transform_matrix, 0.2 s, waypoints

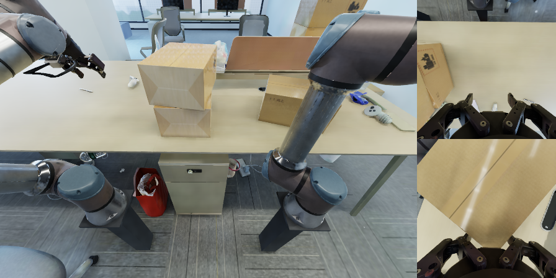R 506 -629 136, 0 0 -100, 95 32 0, 87. L 376 476 247, 47 0 -89, -1 100 -1, 88. Camera -278 -18 514, 72 1 -69, 1 -100 0
right matrix: -0.325 0.946 0.001 0.506 0.946 0.325 -0.002 -0.629 -0.002 0.000 -1.000 0.136; gripper: 0.087
left matrix: -0.885 -0.014 0.465 0.376 -0.017 1.000 -0.002 0.476 -0.465 -0.010 -0.885 0.247; gripper: 0.088

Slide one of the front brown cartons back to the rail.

right matrix: -0.277 0.961 0.001 0.485 0.961 0.277 0.004 -0.615 0.004 0.002 -1.000 0.137; gripper: 0.088
